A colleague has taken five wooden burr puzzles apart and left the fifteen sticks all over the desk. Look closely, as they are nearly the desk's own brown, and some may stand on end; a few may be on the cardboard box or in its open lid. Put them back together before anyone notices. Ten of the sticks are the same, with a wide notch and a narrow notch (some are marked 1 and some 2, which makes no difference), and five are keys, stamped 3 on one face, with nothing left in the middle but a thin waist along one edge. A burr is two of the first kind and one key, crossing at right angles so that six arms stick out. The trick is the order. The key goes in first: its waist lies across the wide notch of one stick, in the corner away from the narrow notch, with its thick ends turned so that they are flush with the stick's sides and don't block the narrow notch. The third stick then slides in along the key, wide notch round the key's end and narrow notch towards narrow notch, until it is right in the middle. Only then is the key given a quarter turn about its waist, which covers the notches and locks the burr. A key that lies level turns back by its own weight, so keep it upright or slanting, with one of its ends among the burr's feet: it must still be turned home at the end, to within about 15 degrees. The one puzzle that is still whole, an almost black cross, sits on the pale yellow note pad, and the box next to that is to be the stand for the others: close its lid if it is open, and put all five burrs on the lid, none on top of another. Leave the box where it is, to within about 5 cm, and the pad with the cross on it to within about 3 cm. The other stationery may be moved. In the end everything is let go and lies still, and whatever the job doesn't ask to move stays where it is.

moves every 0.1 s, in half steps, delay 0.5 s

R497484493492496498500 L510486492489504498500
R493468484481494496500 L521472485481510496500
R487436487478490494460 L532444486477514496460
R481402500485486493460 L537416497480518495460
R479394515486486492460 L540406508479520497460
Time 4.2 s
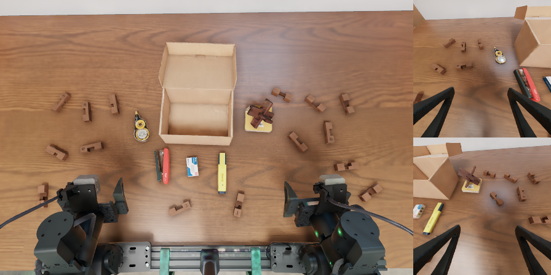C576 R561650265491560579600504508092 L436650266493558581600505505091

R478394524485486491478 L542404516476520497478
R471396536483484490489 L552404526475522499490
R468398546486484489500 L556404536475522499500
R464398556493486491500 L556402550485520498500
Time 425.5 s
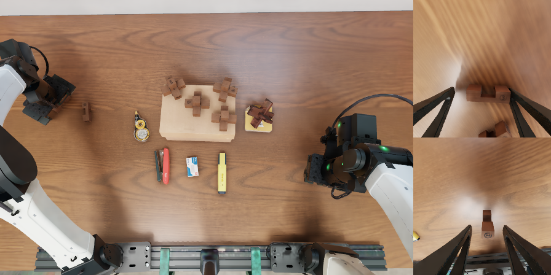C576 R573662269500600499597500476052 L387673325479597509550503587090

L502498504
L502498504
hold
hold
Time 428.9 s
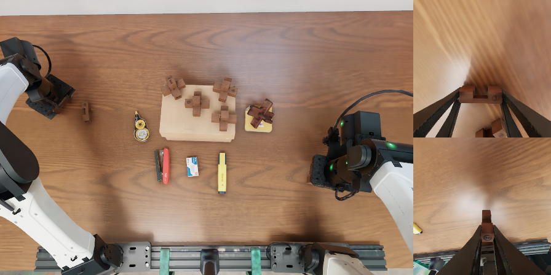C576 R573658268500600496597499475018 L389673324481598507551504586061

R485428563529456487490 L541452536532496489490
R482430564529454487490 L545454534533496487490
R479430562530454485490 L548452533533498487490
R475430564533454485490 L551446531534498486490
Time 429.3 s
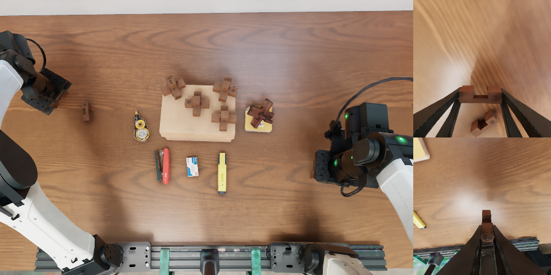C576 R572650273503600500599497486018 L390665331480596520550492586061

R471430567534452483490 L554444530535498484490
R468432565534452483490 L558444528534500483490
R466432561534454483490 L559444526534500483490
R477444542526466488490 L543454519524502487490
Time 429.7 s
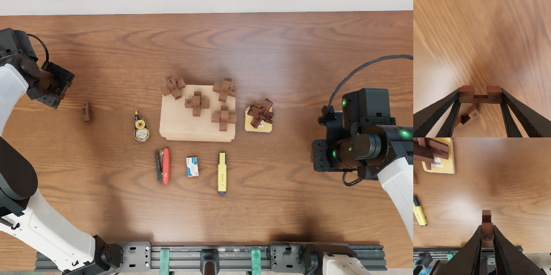C576 R569643280507599512599492507018 L396663335484593534547477585061

R477444538525470489490 L538454514523502486490
R476446539525472489490 L536456514523502488490
R471444541527470490490 L538454514523502488490
R481450531521478492490 L532458512518502490490
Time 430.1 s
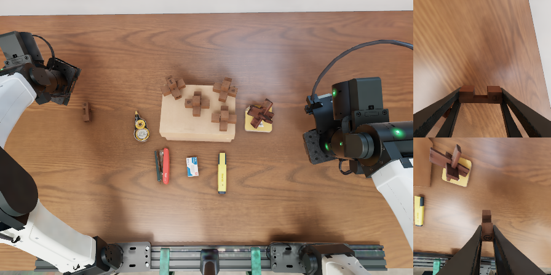C576 R564637289509596527594483528018 L405658339489586549545460580061

R483452525520482494490 L526458511515502490490
R482452526520482494490 L522460511516502493490
R480450525522482495490 L522460511516504493490
R481452524520484494490 L523458512516504493490
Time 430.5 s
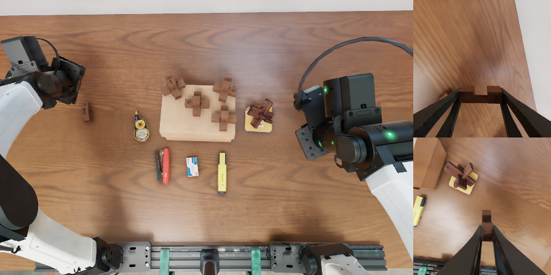C576 R561634294509593536589476539018 L410656340494582557542450576061

R484452523519486495490 L522460511515504495490
R482456522519486495490 L522460511515504495490
R484454523519486495490 L522460511515504495490
R487458518515488498490 L515462509512502496490
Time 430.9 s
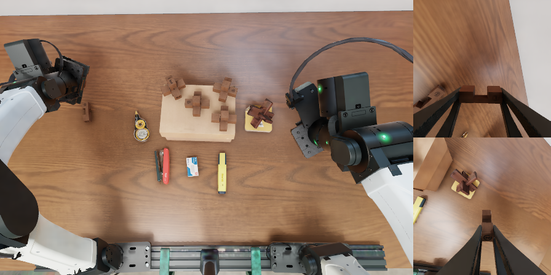C576 R559633296509591540585472545018 L413655340498580561540445573061

R492462514513492498490 L511466509511502497490
R493462512512494500490 L507466509510502499490
R493462512513496501490 L504468509509502501490
R493462512513496501490 L504468509509502501490
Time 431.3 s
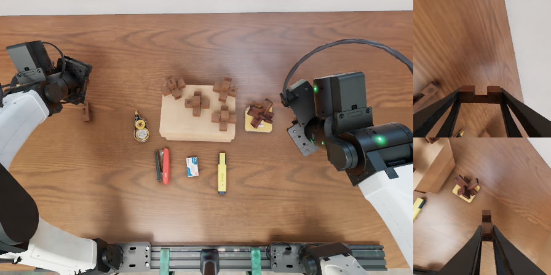C576 R557631298508589545581468549018 L416653341500577564540441571061

R493462512513496501490 L504466509509502501490
R494466510512496500490 L504470509507502500490
R496478507507498500490 L503482507
R498490503 L501492505
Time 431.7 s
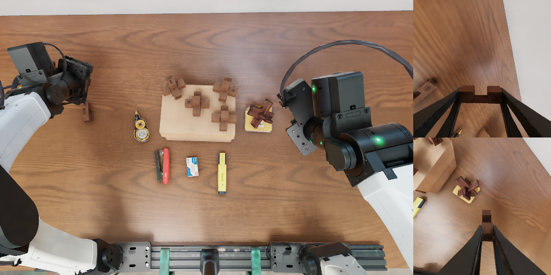C576 R557631298508589545580467550018 L417653340501576565539440570061

L500494507
L499494506
L499494506
L499494506
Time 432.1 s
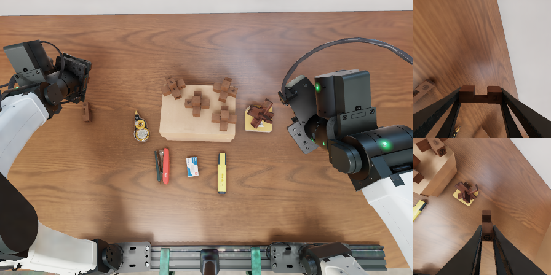C576 R556627300507586550579465550018 L417650341501574567539438568061

L499494506
L498496503
hold
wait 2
R484492511508488495490 L520492498508502495490
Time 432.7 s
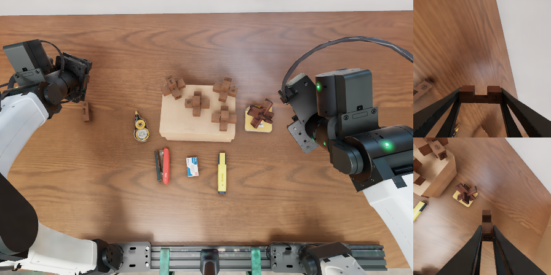C576 R556626300507586551579464549018 L417649341502574567539438568061

R465484523516476489490 L539482498516506489490
R452478529523466486490 L558476488522508483490
R450480526523464481490 L569484474518510478490
R451484519524464479490 L572490466516510477490
R450490514522464478490 L571492463514510476490
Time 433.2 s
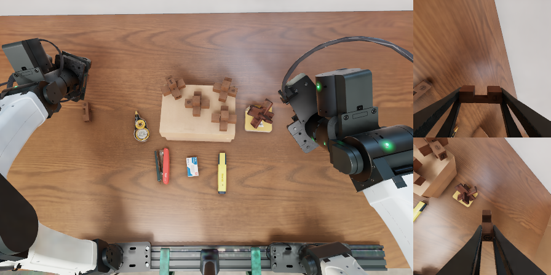C576 R555626301507585552578463550018 L417648342502573568539437567061

R452498506522466476490 L571492456514512476490
R451506503520466475490 L569492455515512474490
R449510500521468473490 L569492451513514475490
R447510499523468474490 L571496447511516474490
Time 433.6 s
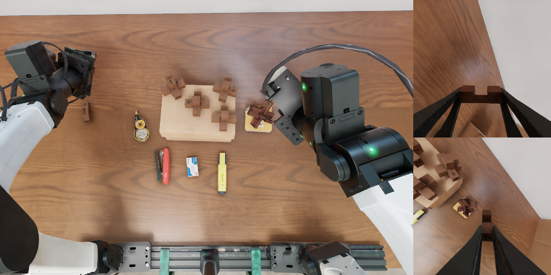C576 R545619308500574567566450556018 L427641343510560579537424553061

R446510493524470472490 L570496442510518476490
R447512491525470473490 L569496439510518476490
R445512486527472474490 L568496434510518476490
R447516484527474474490 L569498432510520476490
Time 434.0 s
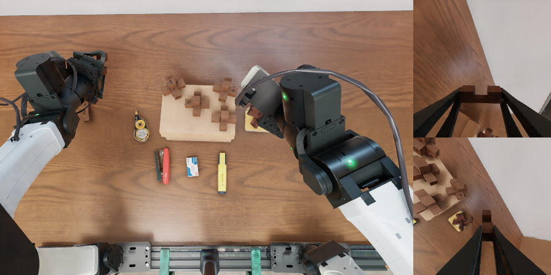C576 R533614312492562578550435557018 L437636339521547586532414540061

R445518479530476474490 L567502428507522476490
R444520476530476474490 L564504424504522477490
R446530470530478474490 L562504421503522479490
R447536468530480474490 L561502418505522480490
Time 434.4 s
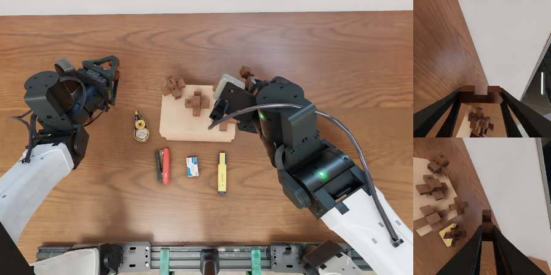C576 R521610313482546587535420550018 L448630332534533588525407526061

R470548477517488475490 L541512440499516486490
R472560474515490474490 L538518437499516486490
R465554465524490479490 L540514430502518485490
R472556469517492480490 L534518439497516489490
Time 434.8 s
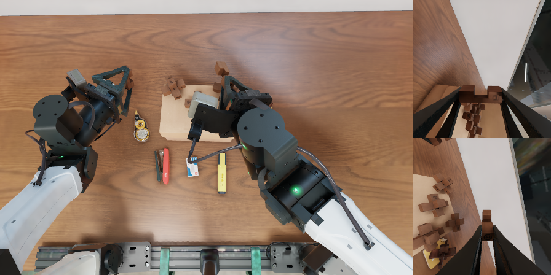C576 R508604310470525592524409533018 L458625322546520586517402514061

R477576461514492476490 L534518436496516488490
R478576452521490477490 L536516428500518488490
R472590441519486476490 L537520422500518488490
R478602447511488469490 L532526431495514490490
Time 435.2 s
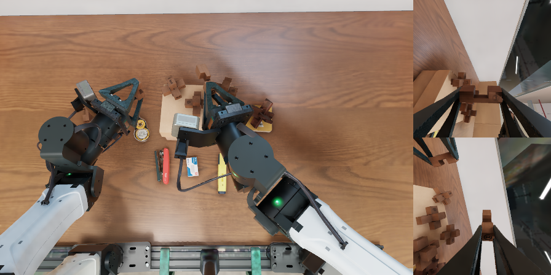C576 R500602306462508592520403516018 L465622313555510583511401505061

R488596458508492472490 L523528442493510491490
R499572474503496476490 L514526462493506496490
R503570488497498477490 L509528470492506498490
R505566496495500481490 L510528471492506498490
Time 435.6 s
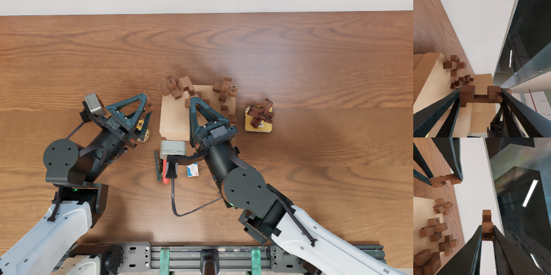C576 R493606298456494589517402502018 L471620304563502578505400499061

R502570497494500482490 L512530468491506499490
R503570495494498482490 L511530469491506499490
R506564494493498484490 L508528475493504500490
R508560495493498484490 L507534476491504499490
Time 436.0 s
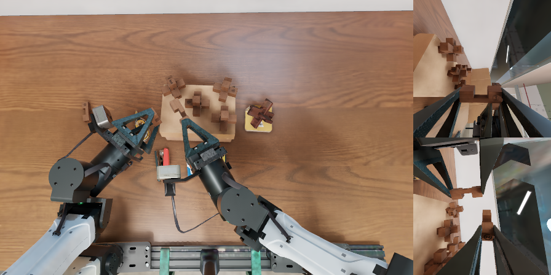C576 R491613293451493587509400497018 L474620298566500575502400498061

R506556494494498487490 L506530475493502500490
R506556494494498487490 L504530477493502500490
R507556492494498487490 L503530479493502500490
R507550492494498487490 L500530484493500500490
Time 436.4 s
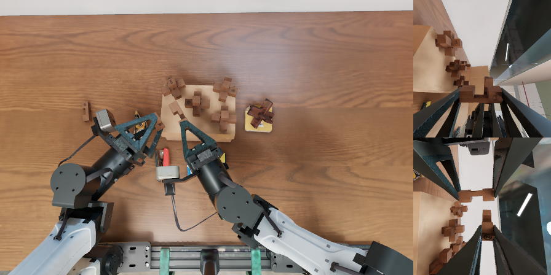C576 R490618294451495587505400498018 L476621295569499573501400499061

R508544491494498487490 L499528486492500502490
R510540492495498490490 L498530487490500501490
R510540492495498490490 L497528489490500501490
R510540492495498490490 L497528489492500502490
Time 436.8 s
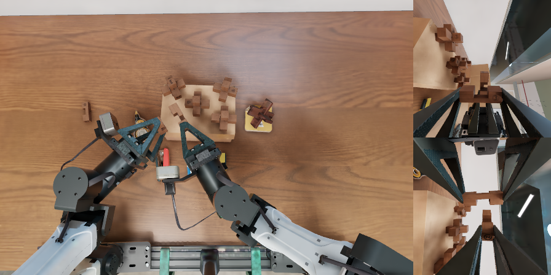C576 R489621294451497587503400498018 L478621293570499571500400498061

R510540492495498490490 L497528489492500502490
R506532494495498492490 L498524492493500500490
R504516498 L499516495
R501506498 L499510497
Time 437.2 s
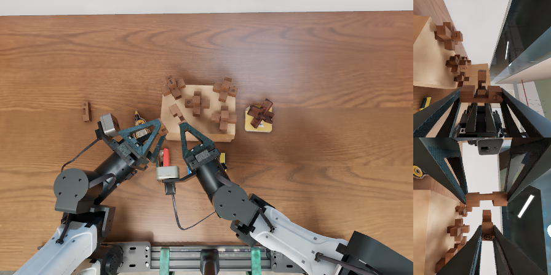C576 R489621294451497587502400498018 L478621293570499571500400498061

L500504500
hold
hold
hold
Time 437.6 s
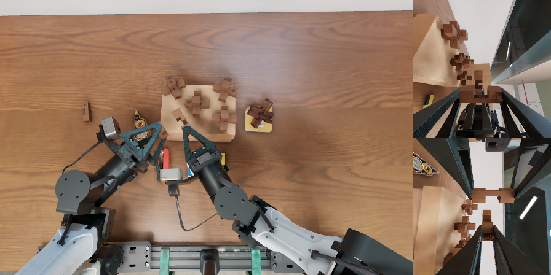C576 R490626293451501587498400500018 L478624291570501571500400501061

hold
L509502505500498500490
L517504510
L516504512501494498490
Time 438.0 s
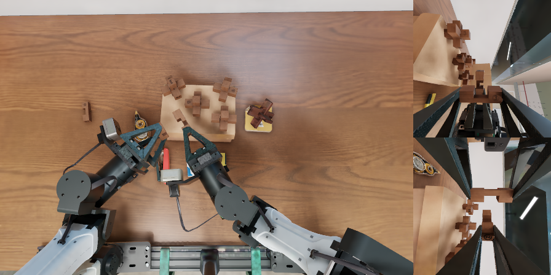C576 R490626293451501587498400500018 L478625291570502571500400502061

L510500518503490499490
L505498522503488499490
L505498522501490498490
L504494524503490499490
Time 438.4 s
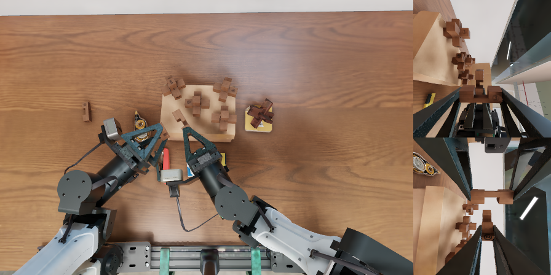C576 R490626293450501587498400500018 L480625291572502569500400502061

L506490525504490498490
L508486526505490499490
L504484524505490499490
L500480523507490497490
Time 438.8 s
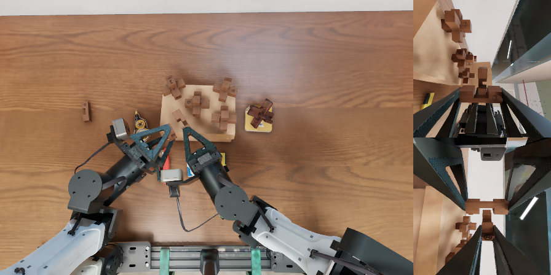C576 R490626293450501587498400500018 L482627291572502570500400502061

L497478521507492497490
L498482520505494499490
L498480520505494499490
L498480520505494499490
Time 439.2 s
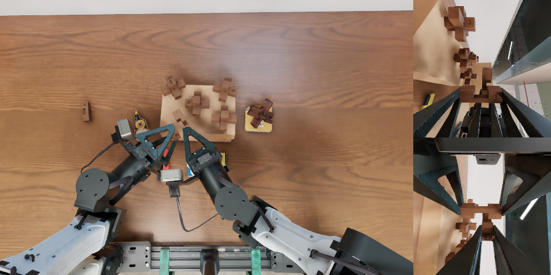C576 R490626293450501587498400500018 L484629292571503571500400504061

L498486515505494499490
L498494508
hold
L499496502
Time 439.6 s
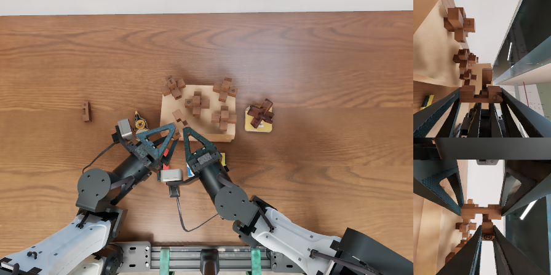C576 R490626293450501587498400500018 L484628293570502571500400503061

hold
hold
hold
hold
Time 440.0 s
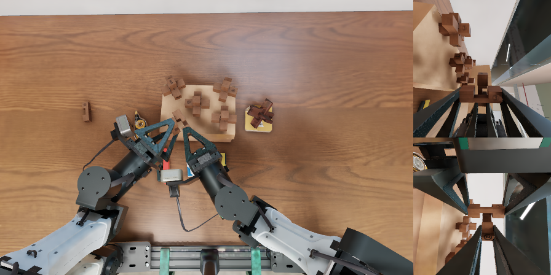C576 R490626293450501587498400500018 L484627295568500573499400501061

hold
hold
L498498499
L497496498500498500490
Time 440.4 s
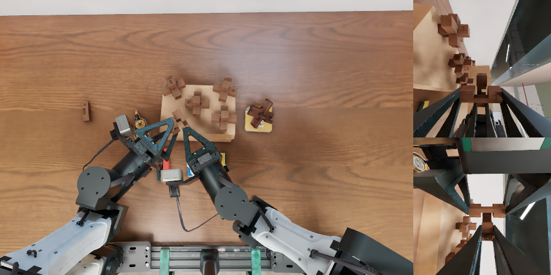C576 R490626293450501587498400500018 L484626295568500573499400500061

L499496497
L499496497
hold
hold
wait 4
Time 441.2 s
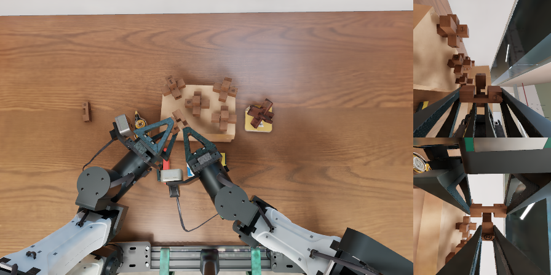C576 R490626293450501587498400500018 L484626295568499574499400500061

hold
hold
hold
hold
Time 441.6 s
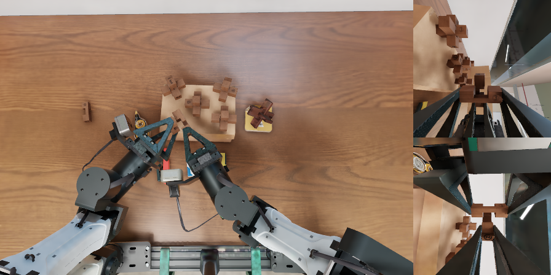C576 R490626293450501587498400500018 L484625295567499574499400500061

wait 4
L500504500
L500506500
L500506500
L500508500
L500508500
L500508500
L498508499
L498506499
L498506499
L500504500
hold
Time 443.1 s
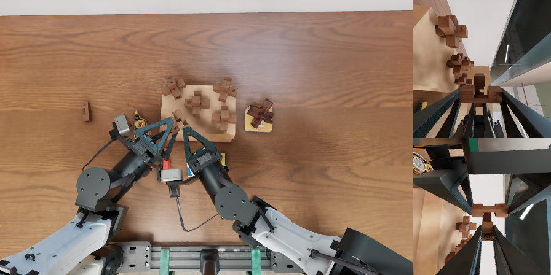C576 R490626293450501587498400500018 L484625295567499574499400500061

hold
hold
hold
R498500496 L501500498
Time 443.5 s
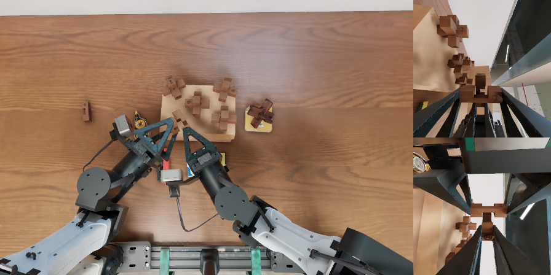C576 R490626293450501587498400500018 L483626295567499574499400500061

R494500494500498500490
R490500489 L504500498
R486500485500494500490 L504500498
R484500484500494500490 L504498498503502499490
R486500485500494500490 L504500498
R486500485500494500490 L503502499
R484500484500494500490 L500502500
R486500485500494500490 L496502502499498502490
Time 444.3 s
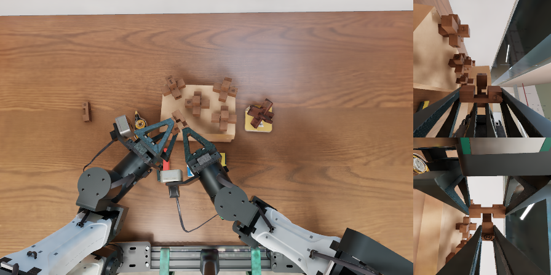C576 R489626292449501586498400500018 L484626294568500574499400500061

R486500485500494500490 L495502504
R489500487 L496500502
R492500490
R494500494
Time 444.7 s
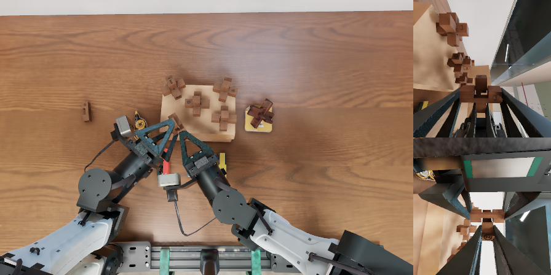C576 R488626290448501585498400500018 L484626294568498574499400499061

R494500494 L496498502
R494498494 L496498502
R494498494 L496496502
R496498495 L497496501
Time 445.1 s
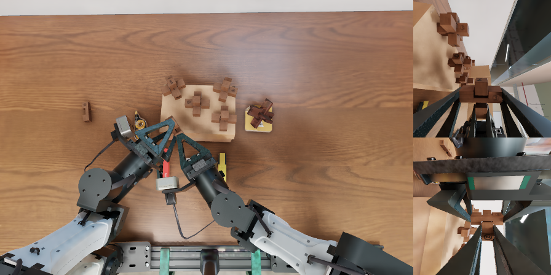C576 R487626289446501584498400500018 L484626294568499574499400500061

R498498496 L499496502
hold
hold
hold
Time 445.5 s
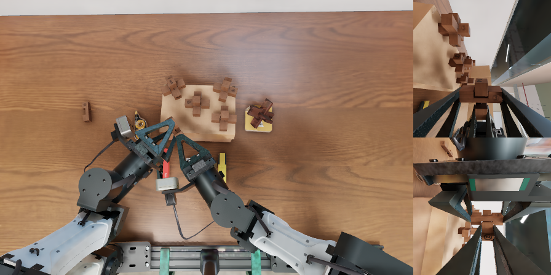C576 R486627289446502584498400500018 L484627294567500574499400500061

L500500500
hold
L498500499500500500528
L498500499500500500528
L500500500500500500522
R502500504 L501500498
R502498504
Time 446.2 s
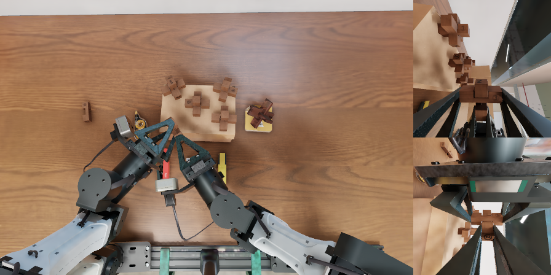C576 R486626289446501584498400500018 L484626294568499574499400500061

R502498504
R502498504 L490500505500496500500
R502500504 L477500512500492500500
R502498504 L461500518500486500500
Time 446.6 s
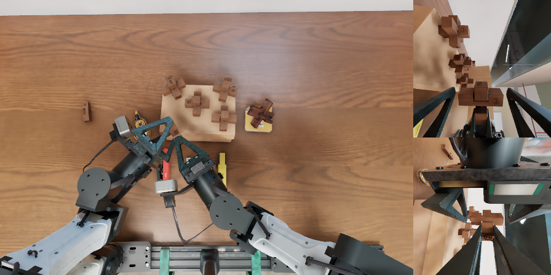C576 R486626288445501584498400500018 L483626295567499574499400500088

L452500522500482500500
L451520531496484511500
L451540538491488523500
L465534535493494524500
L468520546499496529500
L464518553498494534500
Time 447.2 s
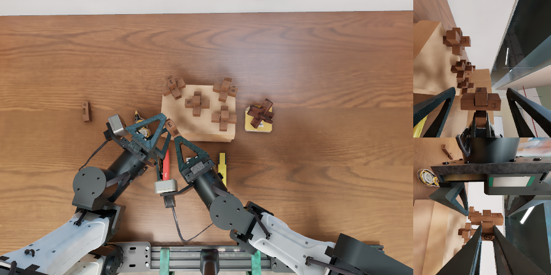C576 R486626288445501584498400500018 L478626297562499579499400500088

L473506542503496525500
R484492495501486498490 L469504544503496530464
R467484489502472497490 L458514550497492536464
R461470491505464499490 L445514556497490545483
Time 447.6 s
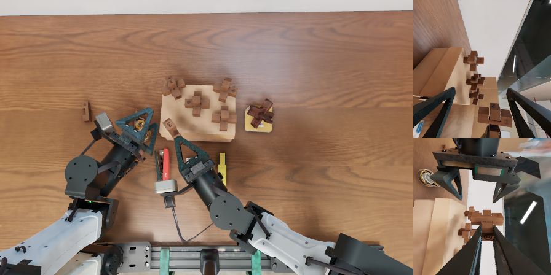C576 R486626288445501583498400500018 L469634303554514583510401510088

R459456491510460503490 L440510557499490548500
R457452493513460506490 L436512552497492552500
R456454492513458506490 L434512547494494552500
R460460490514458504490 L434510540494498552500
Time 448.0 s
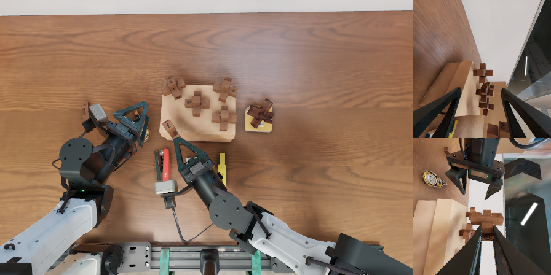C576 R484628287441504581495400502018 L463638309547526584525404516052

R464466490514456504490 L433510537493500554500
R468478488514456504490 L433512530490502552500
R469486486515456502490 L433512525487504553500
R473502483514456499490 L433510518487508553500
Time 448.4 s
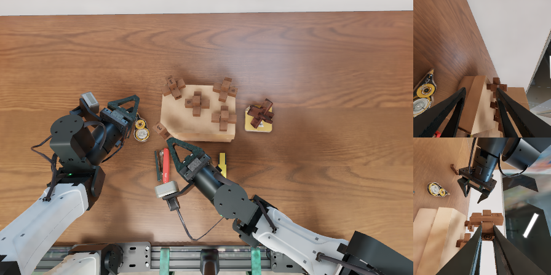C576 R480626287428503569496400500018 L454643315536543583545414525052

R478508482516456500490 L432510515486510550500
R486514485516458500490 L434512509483512548500
R489522484515460498490 L434514505480514549500
R497544493509470493490 L436514501479518546500
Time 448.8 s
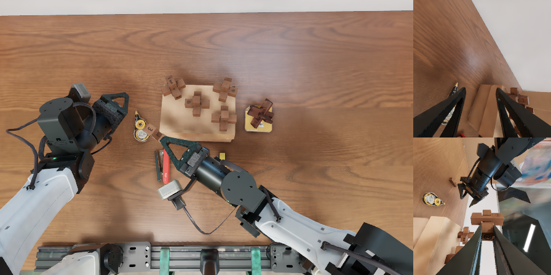C576 R477623286416499554499400496018 L444646317524559577564431533052

R501562503503478490490 L437514500479520543500
R501550505502486492490 L453508504488516532500
R497524505505492496490 L455508501486516531500
R493500503507494500490 L451512492479518532500
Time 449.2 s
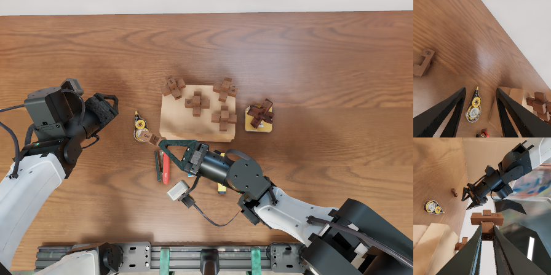C576 R477626284407496536500400491018 L434650316514573567580452536052

R494496506506498501490 L443518487473522533500
R495496509506500501490 L439518489473524533500
R495496509506500501490 L442516495479524532500
R495496509506500501490 L447514503483522527500
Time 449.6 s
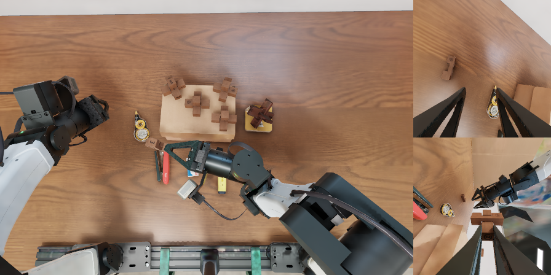C576 R478635284404501528497400493018 L427652314506582557589470533052

R497498510 L456510506487518522500
R499500506 L467514508489512514500
R500500504 L477516507491508511500
L481518508493504508500
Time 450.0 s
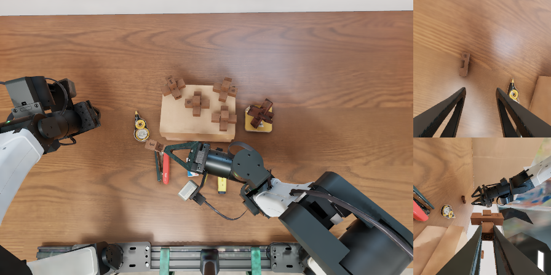C576 R477635283404501527497400492018 L419655310500590543596487527052

L482518506492502505500
L482518506493500503500
L482518506493500503500
L486516508493500503500
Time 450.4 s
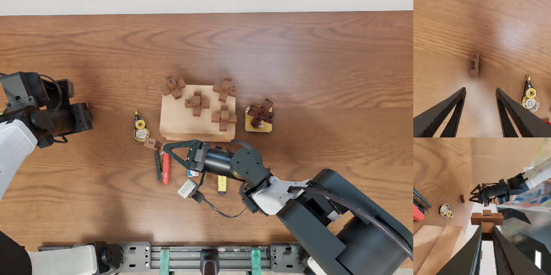C576 R477634284404500527497400490018 L415658309496593537598496519052

L488510509
L489504510
L490502508
L490502508
